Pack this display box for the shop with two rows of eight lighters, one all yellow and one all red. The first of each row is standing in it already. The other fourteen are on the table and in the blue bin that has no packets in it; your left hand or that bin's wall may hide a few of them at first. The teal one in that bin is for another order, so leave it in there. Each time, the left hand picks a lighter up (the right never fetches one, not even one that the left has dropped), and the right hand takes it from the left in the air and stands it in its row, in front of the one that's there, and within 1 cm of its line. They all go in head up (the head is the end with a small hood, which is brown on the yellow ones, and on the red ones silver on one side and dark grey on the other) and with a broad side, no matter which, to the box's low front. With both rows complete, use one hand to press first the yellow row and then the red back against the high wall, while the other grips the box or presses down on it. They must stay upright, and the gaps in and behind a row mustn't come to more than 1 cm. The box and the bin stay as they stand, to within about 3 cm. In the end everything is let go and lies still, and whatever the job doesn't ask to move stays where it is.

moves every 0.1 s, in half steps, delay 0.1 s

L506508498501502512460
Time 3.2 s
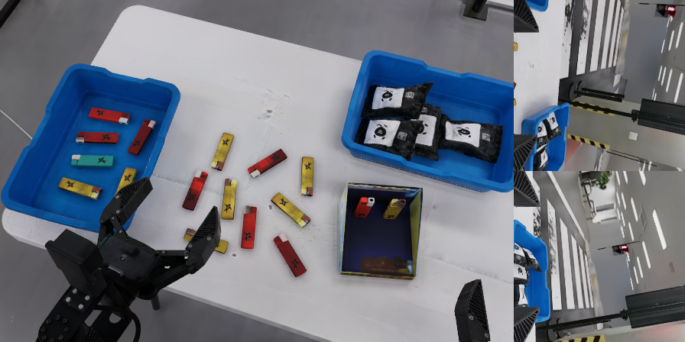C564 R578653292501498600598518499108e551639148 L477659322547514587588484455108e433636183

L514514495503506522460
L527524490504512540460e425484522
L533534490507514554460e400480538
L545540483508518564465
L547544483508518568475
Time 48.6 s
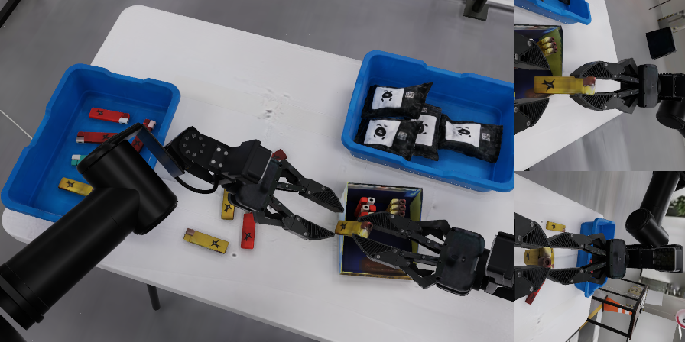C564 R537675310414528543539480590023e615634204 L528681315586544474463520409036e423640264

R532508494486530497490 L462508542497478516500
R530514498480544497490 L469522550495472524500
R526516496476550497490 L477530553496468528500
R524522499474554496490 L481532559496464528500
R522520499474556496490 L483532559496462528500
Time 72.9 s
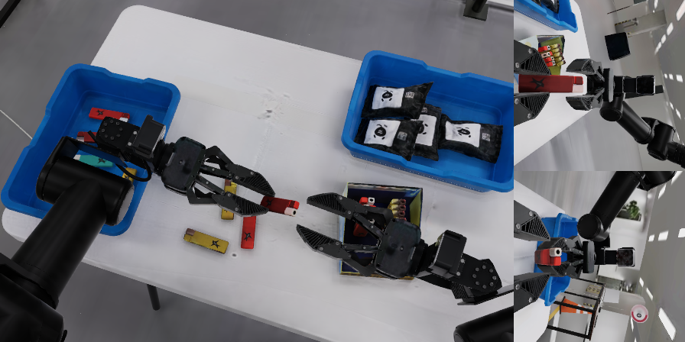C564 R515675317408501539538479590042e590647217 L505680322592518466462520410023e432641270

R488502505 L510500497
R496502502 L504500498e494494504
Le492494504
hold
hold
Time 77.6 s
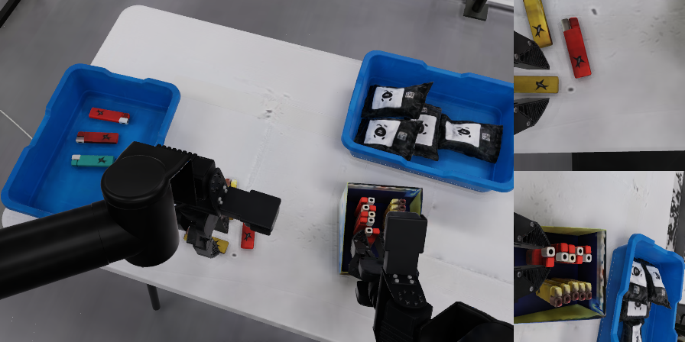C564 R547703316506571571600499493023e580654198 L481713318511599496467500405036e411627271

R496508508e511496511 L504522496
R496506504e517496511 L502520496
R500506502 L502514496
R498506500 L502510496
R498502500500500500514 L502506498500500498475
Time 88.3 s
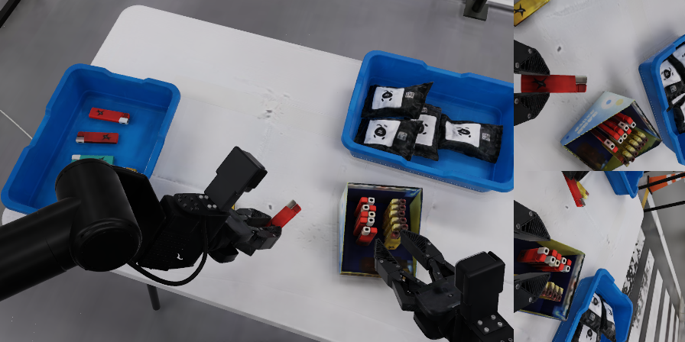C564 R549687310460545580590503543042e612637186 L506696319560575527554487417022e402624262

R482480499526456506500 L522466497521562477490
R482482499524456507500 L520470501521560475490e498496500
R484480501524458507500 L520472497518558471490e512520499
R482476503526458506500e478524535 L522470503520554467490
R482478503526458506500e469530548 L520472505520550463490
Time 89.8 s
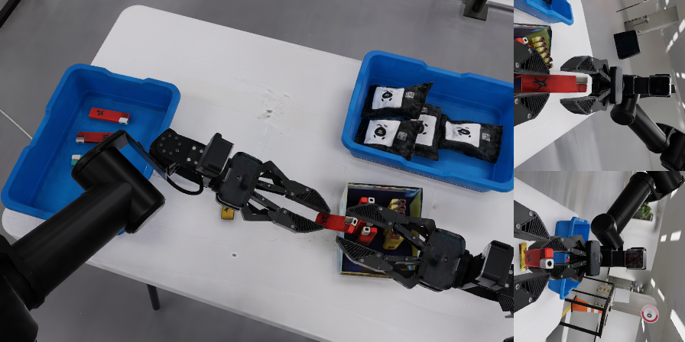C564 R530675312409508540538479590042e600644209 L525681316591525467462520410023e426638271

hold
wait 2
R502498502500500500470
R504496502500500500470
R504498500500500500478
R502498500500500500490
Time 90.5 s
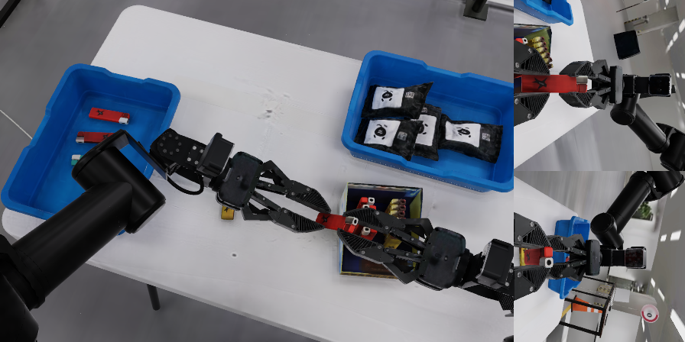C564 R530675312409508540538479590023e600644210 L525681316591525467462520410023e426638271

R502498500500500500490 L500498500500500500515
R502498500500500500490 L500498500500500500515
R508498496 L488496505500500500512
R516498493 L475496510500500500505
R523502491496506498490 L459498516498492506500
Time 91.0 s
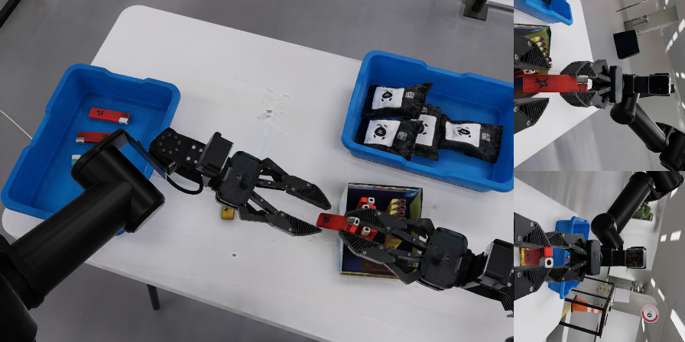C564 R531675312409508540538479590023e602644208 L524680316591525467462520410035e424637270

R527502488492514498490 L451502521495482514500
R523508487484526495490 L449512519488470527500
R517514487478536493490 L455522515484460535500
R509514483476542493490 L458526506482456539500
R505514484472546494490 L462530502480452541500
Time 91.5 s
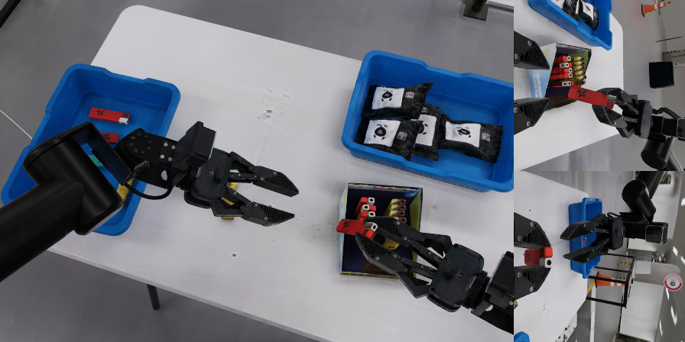C564 R539678311422519559558489580023e609640196 L512684323590543489486505401036e408628266

R503512482470546494490 L466530504480450539500
R503510484471546492490 L466528504480448535500
R503512484471546492490 L466528506480442529500e491500485
R503510486472546494490e459530478 L466528508479440525500e505524484
R503510490472548494490e435546490 L468528508481438521500
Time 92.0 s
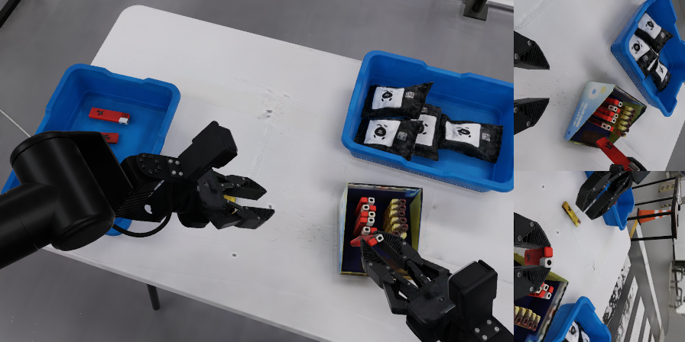C564 R542684308457544579588501547023e609639185 L501693327567571521539490408036e400620262

R505508490472550494490 L469526512483438521500
R506510492474548494490 L471528510483436519500
R506512496474546494490 L469528514487434517500
R506526504478538495490 L465534514489432515500
R505536516484530499490 L465536512489432513500e578578457
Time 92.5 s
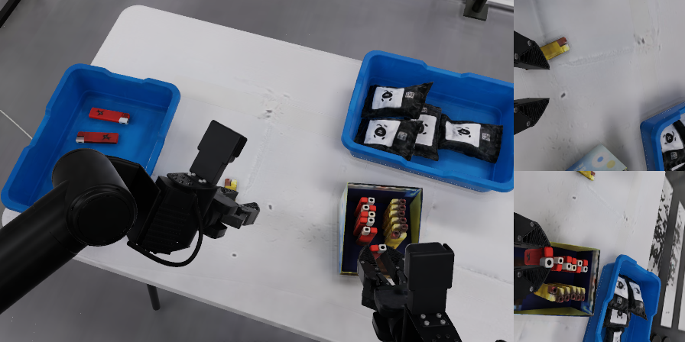C564 R545689306496566575600501504023e587652188 L492701331531585542586493449036e410635257

R505552522490516499490 L472538508489440511500e576564463
R504556528496506500490 L478538507490448509500
R503546524 L484532507494466506500
R499532516e515498519 L492526504496482502500
R499516510e515496513 L494514504498492502500
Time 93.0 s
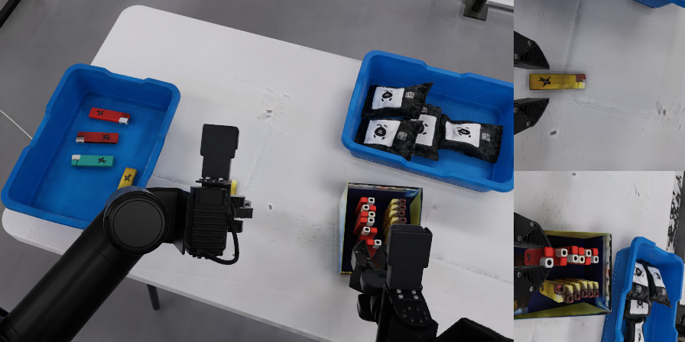C564 R546700311504571570600501493023e578655193 L485709333504590544600500492036e425648250

R504508504 L500504500
hold
hold
hold
R500504504 L500508500
R500510508 L500516502
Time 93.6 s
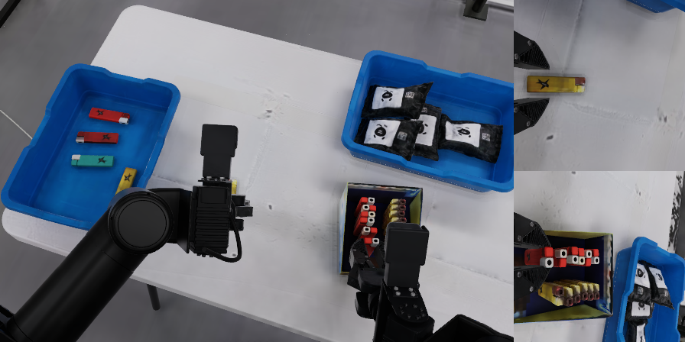C564 R546701312505571570600500493023e580654194 L485711334502590544600500494036e426648250

R501512510500502500490 L500520504
R499510510 L502522504
R496510506 L502520504
R498508504e515496511 L500518502
R498506502e517496511 L500512502
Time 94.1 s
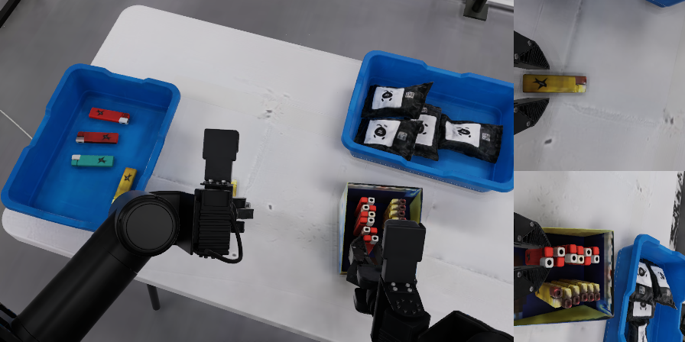C564 R546704314505571570600500492023e580655196 L485715335502590543600500494036e427648251

R504506502 L500508502
R500504498500502500514 L500504502500500500475
R500502498500502500508 L500502502500500500475
R498502498500500500505e510496507 L500500500500500500481
Re515496509 L500500500500500498490
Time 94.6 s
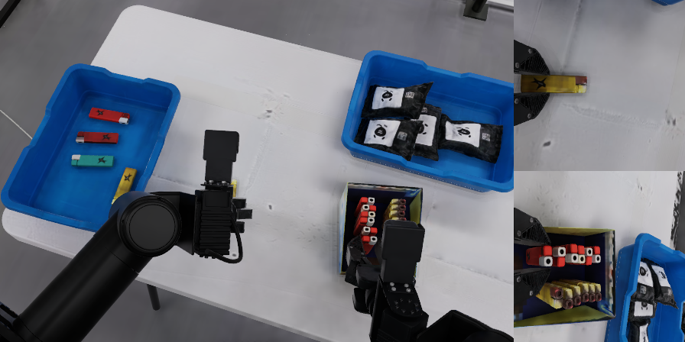C564 R546705314506571571600500492031e582654196 L485717335502590543600501494022e427648251

R502494494 L500490498500500498490
R499486488 L500478494500500500490
R497472478 L504464492504512498490
R496464472502498500500 L509456489504522494490
R493460476508486502500 L515456489506540492490
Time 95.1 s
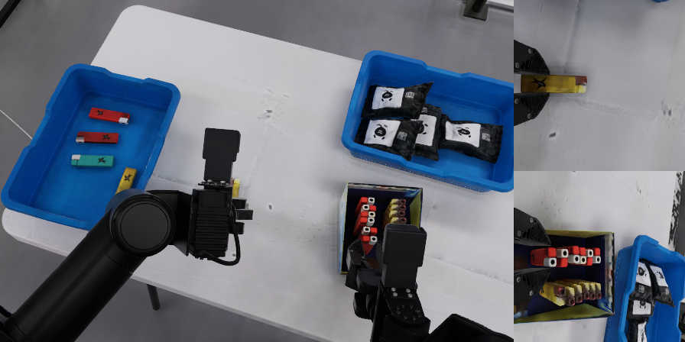C564 R546701311506570571600500492031e585653195 L486712333507590544599499488022e424647251

R491462481512476503500 L525456488507554488490
R489464491520466505512 L525460486509562487490
R486468497525458509512 L529462486511568485490
R488474497524456507509 L529464486513568483490
R490474501526456506500 L529464486515566483490
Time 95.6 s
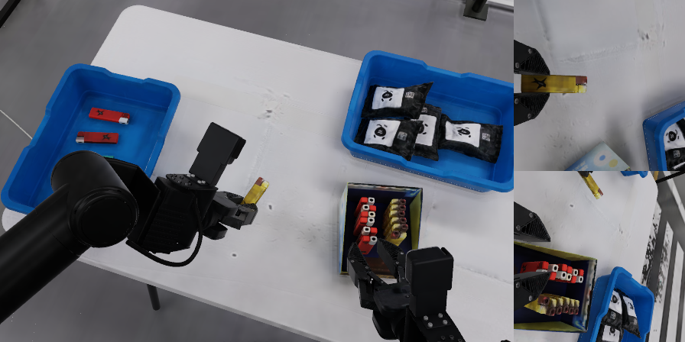C564 R543691309480557580598504521040e600646189 L494701330542583537578488439022e409634257

R490478499526456506500 L531466482517566481490
R494480498526456506500 L531466480519564479490
R492478500526456506500 L527470478519562477490
R496480504526458506500 L527472480519562475490
R496478504524458507500 L525474484520558471490
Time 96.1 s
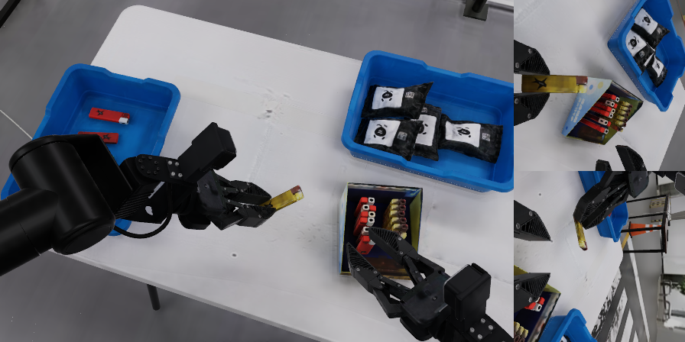C564 R537683309439531573576498564042e611638190 L505690324577563510519492402022e401623261

R498478506524458507500 L527472486520554467490
R497474510527458508500 L527474486520552463490
R497476510527458508500 L529470490520550459490e579572517
R493480514524466507500 L530478492516542463490e592568523
R487482519520472505500 L534478496514534467490
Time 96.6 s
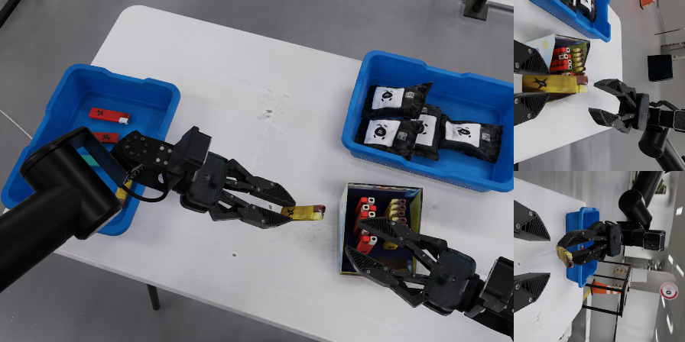C564 R534677309414513550548486586042e608641200 L513682319591536479474510404022e411632264

R475488520512482503500 L534488496511522477490
R471492526506492502500 L534498494505512488490
R475496516 L526504492502506496490
R481496513e481508509 L520504495
R492498508e488508503 L508504498
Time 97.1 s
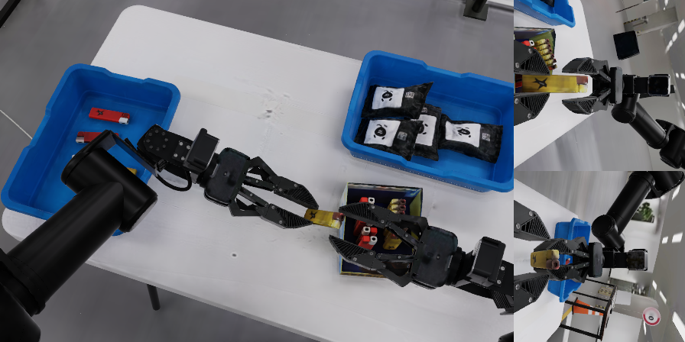C564 R527675312408509539537479591042e601644211 L521680317591524467462521410022e426639269

R500494506
R506496504
R506496502
R506496502
R506496502
R504498502
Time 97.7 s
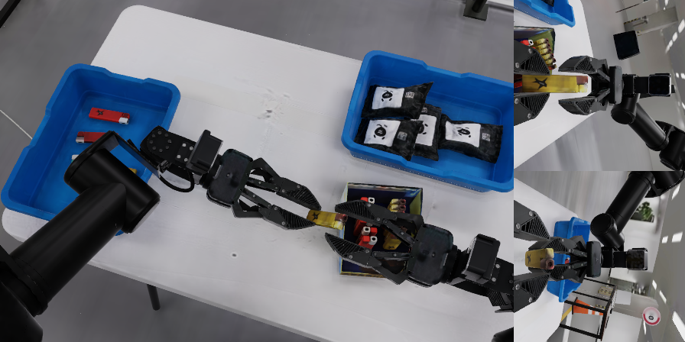C564 R526675313409508540537480591042e599645211 L521681317591525467462521410022e427640269

hold
hold
hold
hold
R502498500502500500470
R504496500500500500470
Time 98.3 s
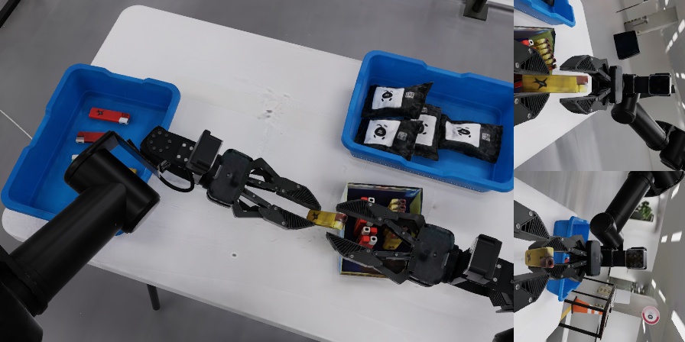C564 R527675313409508540538479590039e600644211 L521681317591525467462521410022e427640269

R504496500500500500478
R502496500500500500490
R502498500500500500490 L500500500500500500515
R502498500500500502490 L498500500500500500515
R508498498 L486498505500500500512
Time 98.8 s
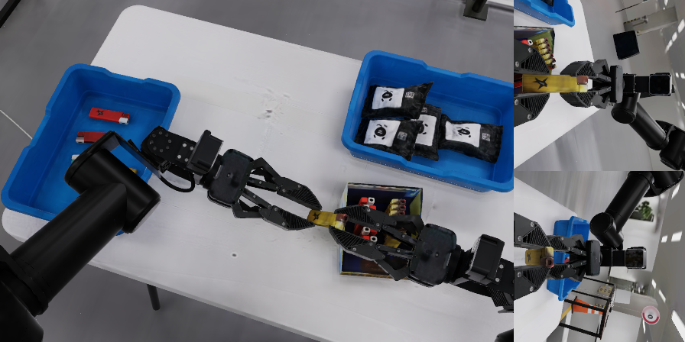C564 R528675313409508540538479590023e600644211 L521680317591524467462521410028e427639269

R512498495 L475494510500500500505
R521500491498504498490 L453494525510496505500
R529500488496508498490 L436494536521494511500
R527502486492514498490 L419502547537492520500
R521506487488520497490 L411510551552490527500
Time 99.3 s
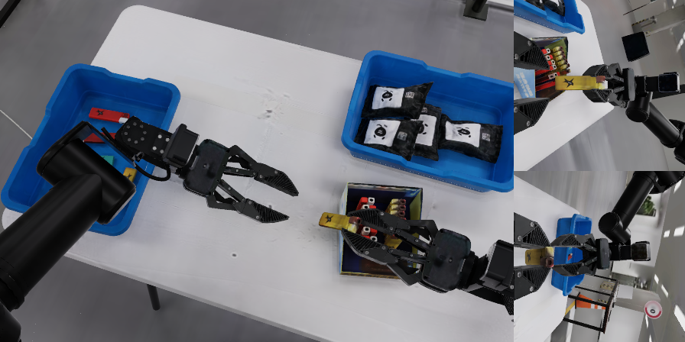C564 R534675312412510546544482588023e605642205 L508681324590537475463531413036e418634268

R517506485486524497490 L405512556558490531500
R515504487484524497490 L405514556562490532500
R513506485484524497490 L411514553560500534500
R513506487486526497490 L415514547556510537500
R511508485484526497490 L425510547552524537500e491476511
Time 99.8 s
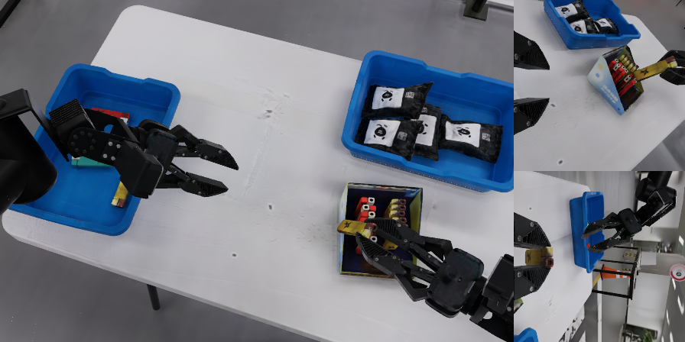C564 R539677310424520562562491578023e611638194 L486685337575566505453559434036e404623266

R513506487484526497490 L428510542547536541500e508484526
R513504487484526497490 L433506552545538541500
R513506487484524497490 L433504552545540541500
R511504487484524497490 L433506548541542542500
R513504489484526495490e494500474 L435506546541544542500
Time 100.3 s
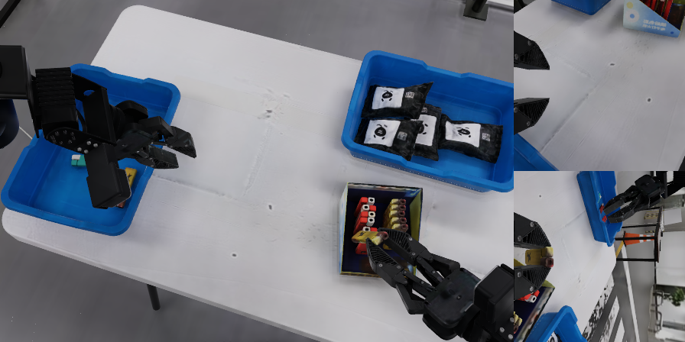C564 R544680308443534575579499561023e614635185 L466690348549586517416551483036e404617272

R513504489484526495490e489506479 L440504544532548538500
R513504491484526499490 L448504535522554537500
R512504491486526497490 L454502537508560534500
R513504491486526497490 L460502532498564532500
R511502489484526499490 L458500535494568534500
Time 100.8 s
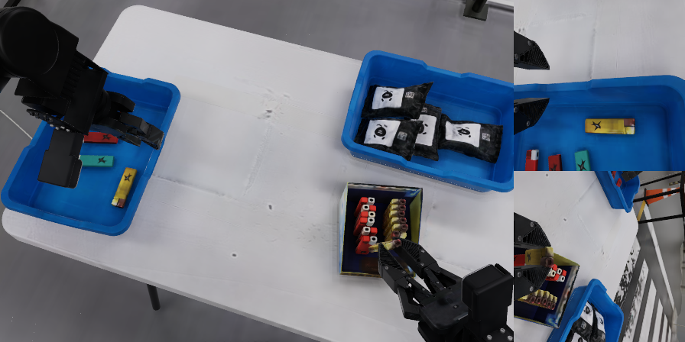C564 R549683305465548580592502539023e612636182 L451693357528595517409521535036e410609283

R513504491484526497490 L450500533492574539500e558440561
R512502493486526497490 L444502533493578543500e557448553
R514504493486528497490 L438502532491580545500e553460541
R514504493484528497490 L442506528490572541500
R514504493484526497490 L447508525492568537500
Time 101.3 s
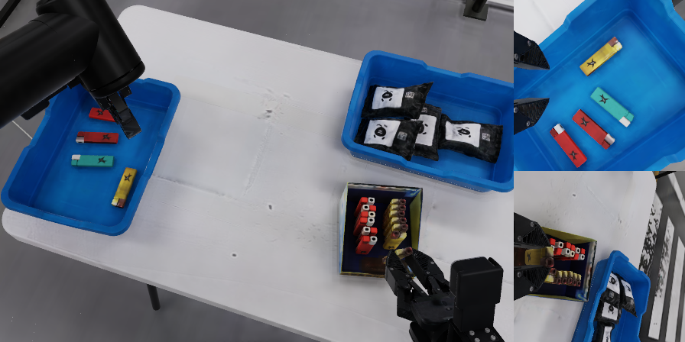C564 R554686303488562578599503513023e604642183 L439694365502600500445501584036e423599295

R514506499488524497490 L451510525492566535500
R514512503488524497490 L453512525490564535500
R511530511490518499490 L459524518492552529500
R509540523494512500490 L467536514495540520500e529502510
R506554530496506500490 L476552505497522512500e537512510
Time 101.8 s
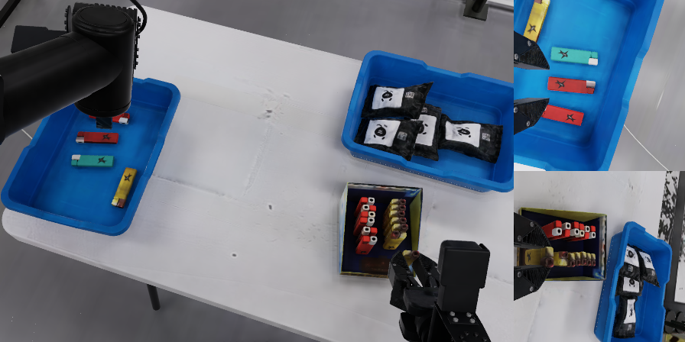C564 R558690303505570571600500493023e593649187 L428699372473596501497499600036e430599298

R500556536 L482554505498510508500
R500546526 L490550499
R497534518 L494542494
R497516510 L498522498
R496504504 L502508498
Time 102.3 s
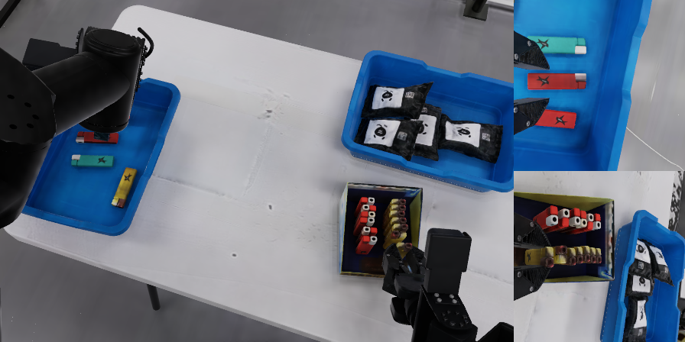C564 R559701310506571570600499492023e591651192 L424709372469595502505500600036e437605299

L504502500
L504502500
L504502500
L506502500
L504502500
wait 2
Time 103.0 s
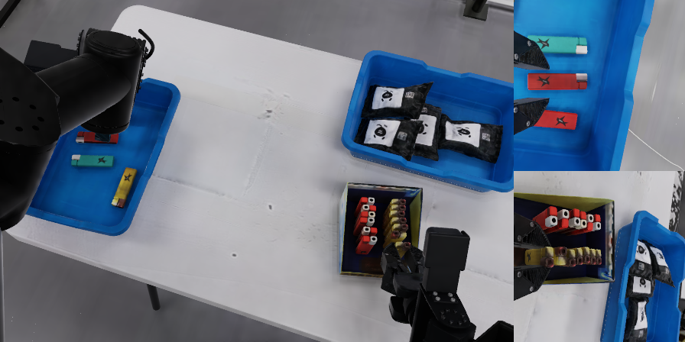C564 R559701310506571570600500492023e591651192 L425710372469595502505500600036e438606299

hold
R500506504 L502508498
R502510508 L502514494500498500500
R503512510500498500490 L500520494
R503512510 L496520498500496500500
R502510506 L496520498
R502510502 L496516498
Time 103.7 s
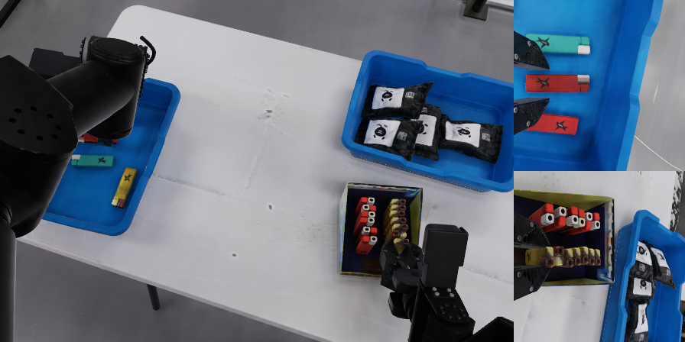C564 R559704312505571570600500492023e591651193 L425714372469595501504500600036e441609298

R500508502 L496512498
R500506500 L498508500
R500504498500498500514 L498504500500500500476
R500502498500498500508 L500500500500500500476
R504502498500500498505 L498500500500500500481
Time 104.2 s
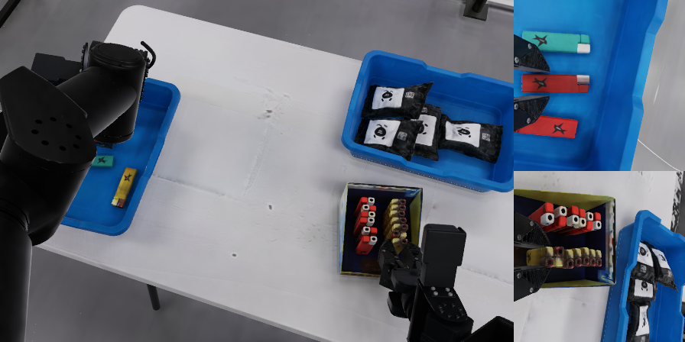C564 R559705313504571571600501493027e591651194 L424716372469595501503500600027e444612298

R504502498 L498500500500500500490
R502494492 L500482500500500500490e487470511
R501486486 L500466500500500500490e473450514
R499474478 L496432502
R498464472500498500500 L500414502
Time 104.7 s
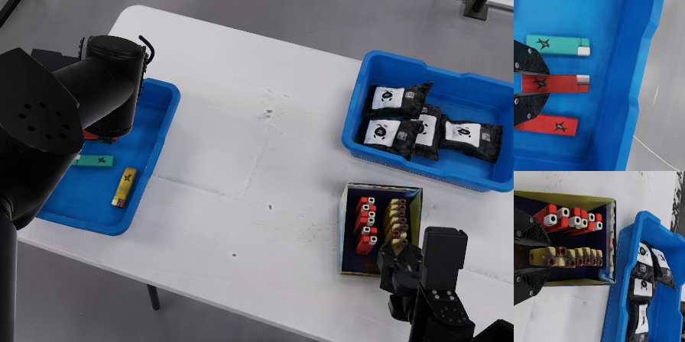C564 R559703311505571570600500493031e592650192 L425712371469595501503500600022e440605299

R493464476504492502500 L506398504
R489466485508488502500 L506394502
R482474493510482501512 L512402499502496496490
R476478499512476501512 L518410495503490490490
R474482504514474501509 L531438484507476478490
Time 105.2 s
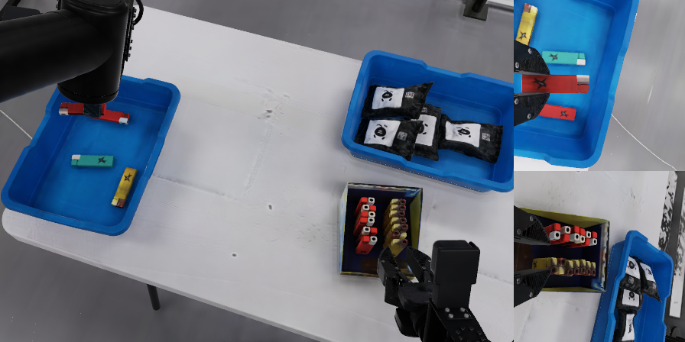C564 R555695307495567574600502504036e598647188 L426688371471596501500499600023e427587299

R474482506514476503500 L543458477512464467490
R474484504512476503500 L558480468515452457490
R474484506514474503500 L566492466517446451490
R476486507514474501500 L566498462517444451490
R476488503512476501500 L566498460517444449490
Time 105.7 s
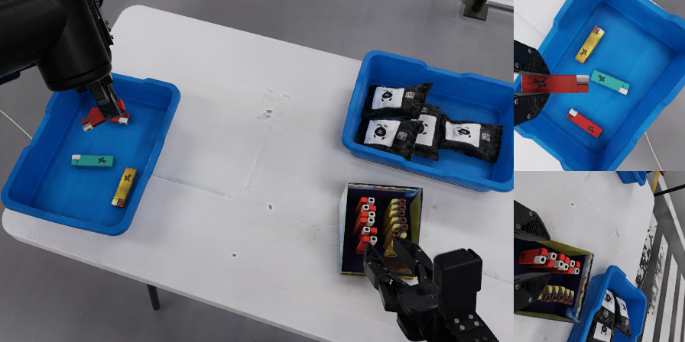C564 R548690309475556579596503528042e606642186 L439681364504599509458494591023e413583291

R476486505514476503500 L566496458509446449490
R476486505514476503500 L562498458501444452490
R478488505512476501500 L564498460487446455490
R476486505514474501500 L560502456475450455490
R478486507514476503500 L558502462465452456490
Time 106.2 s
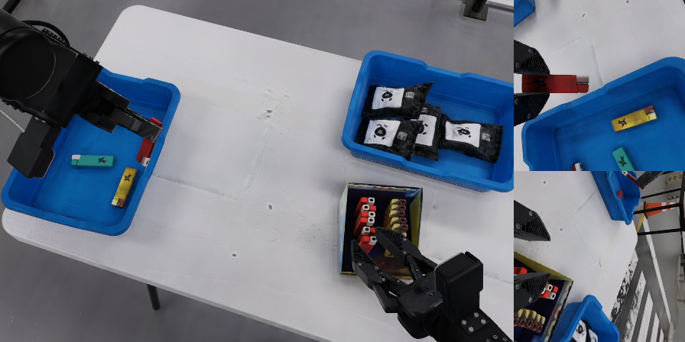C564 R540685310455544578587501550042e610639188 L457680353539590521421521557023e399588279

R478490505512476503500 L554504459459454456490
R478488507514476501500 L558502462457454456490
R478486507514476501500 L556504461455454457490
R474486508512476503500 L552508459450458463490
R476486507514476503500 L550512457444464469490
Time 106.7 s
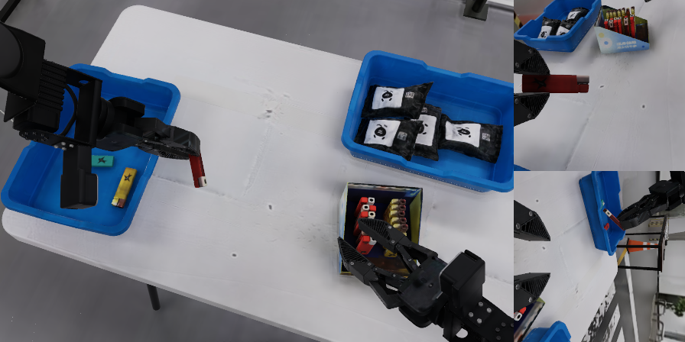C564 R534681311437533570573496568042e611639192 L474678343567573512426567505023e400593278

R476486507514476503500 L552510459437472478490
R477488509514476503500 L550510457431478482490
R475484510514476503500 L550506463427482484490e556558533
R477486509514476503500 L546512461425484486490e558564527
R477486509514476503500 L550510465425482484490
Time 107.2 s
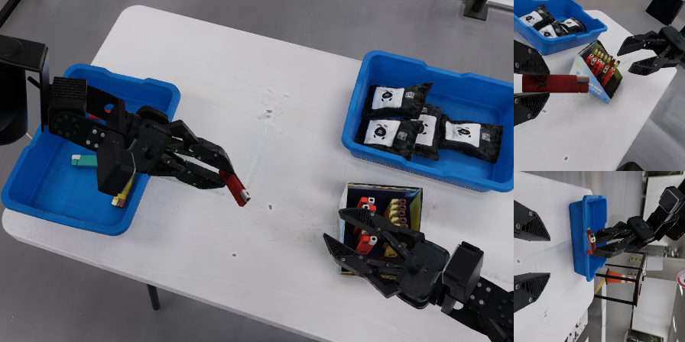C564 R527677313421522557555488582042e608641200 L489678333581558487446564445022e409603285

R477486509512476501500 L548512459425486486490
R473488512512480501500 L550514459433488488490
R469492516510484501500e464516540 L550516461441488489490
R463500516506488502500e462516532 L546512467461494492490
R463500522504496502500 L542514471478498495490
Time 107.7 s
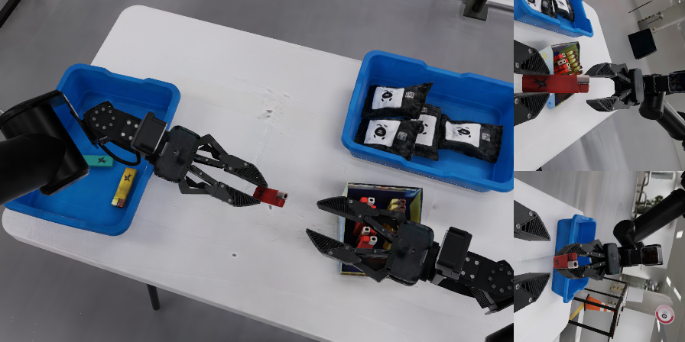C564 R519674315411515542539480590042e602643210 L502679325589534471461527412022e418614286

R471502516 L531510482490498499490
R477502509 L521508487
R488504507 L510504493
R494502502 Le500508494
hold
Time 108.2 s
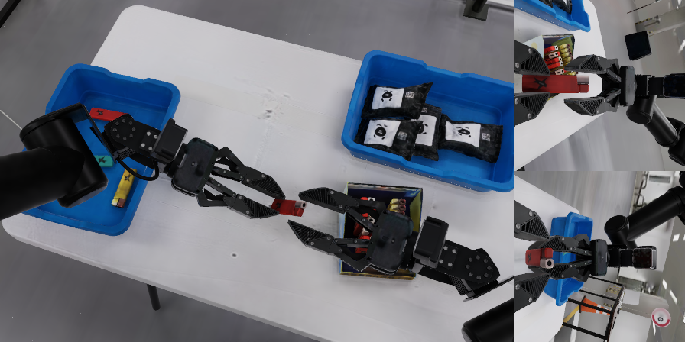C564 R513674318410514541538479590042e597645214 L508681321590531470462521410022e420616286

hold
hold
hold
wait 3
R500498502500500500470
R502498504500500500470
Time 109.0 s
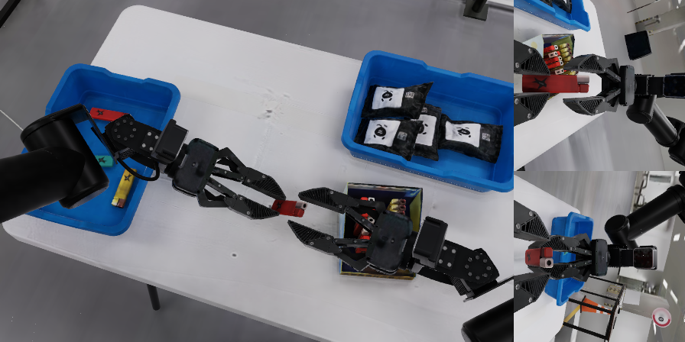C564 R513675318410514541538479590035e597645214 L508681321590531470462521410023e419617286

R502498502500500500478
R500500502500500500490
R502500502500500500490 L500500500500500500515
R502500502500500500490 L498500500500500500515
R508498498 L488496503500500500518
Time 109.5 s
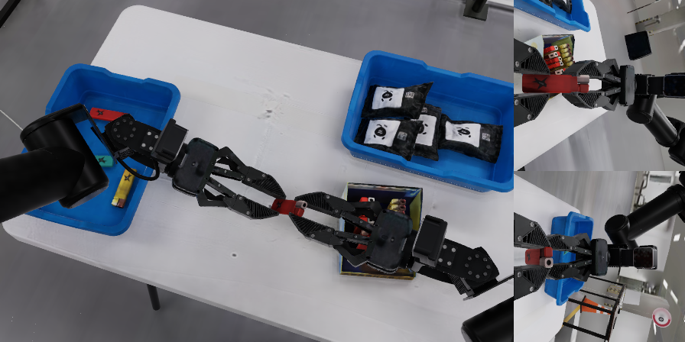C564 R513674318410514541538479590023e597645214 L508681321590531470462521410028e419616286

R514498493 L476492507500500500511
R527500488496506500490 L451494525505500510506
R535502484492514498490 L432498540509498517500
R539510480486526495490 L415506561516496533500
R539514476480536495490 L406518568521496545500
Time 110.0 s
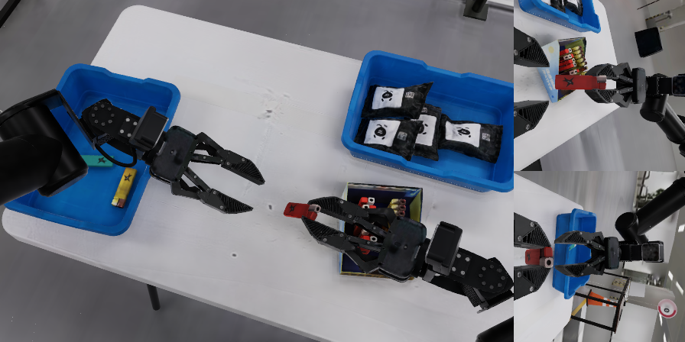C564 R519675316414518548545482587023e601644208 L496681326586542471460520411042e415612285

R534516472476542495490 L405514580525496551500
R532516470474546494490 L403520580527496556500
R532516470474548494490 L403518582527498556500e478458495
R530514470474548496490 L403518580527498554500e486472497
R532516470472548496490 L409518582527496554500
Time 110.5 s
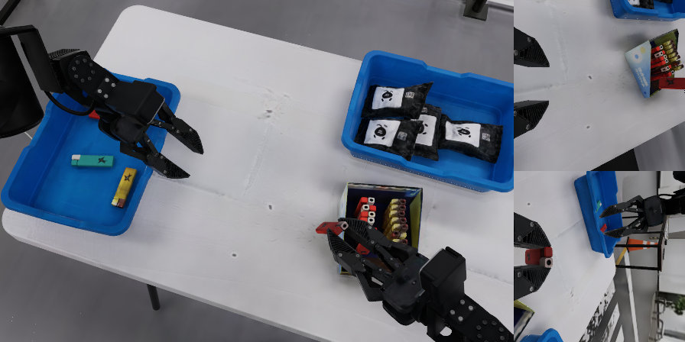C564 R530680311443537573578497562023e606642191 L469689345554583487452517414042e408599286

R532516472474548494490e454526461 L407518582527496556500
R531512476474548494490e432538470 L406520578527498554500
R533514474474550496490 L406522576527498554500
R535514480476548495490 L404524576525498557500
R533520478474548498490 L406524576525498557500e535522520
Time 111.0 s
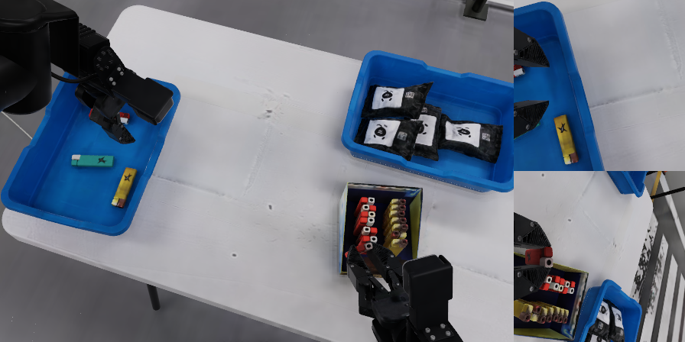C564 R540686305482559579598501521023e592649184 L442695366504599512447512416042e411595288

R528528492480538497490 L408528572523496555500e543534521
R520540503484528497490 L413538561521496549500
R517554515490518499490 L433544546514498535500
R508558526496508500490 L444550533510498525500
R505548522e519498523 L465542520505498514500
